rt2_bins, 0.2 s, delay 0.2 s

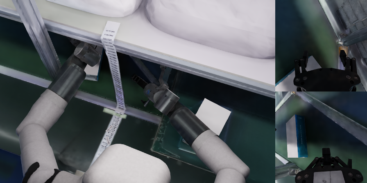R 541 196 38, 49 67 -56, 9 -68 -73, 0. L 618 480 102, 62 56 -56, 79 -39 48, 70. Camera -62 -63 1279, 40 16 -90, 38 -93 0

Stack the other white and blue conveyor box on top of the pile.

0 128 128 128 128 128 128 255 127 130 120 129 132 133 0
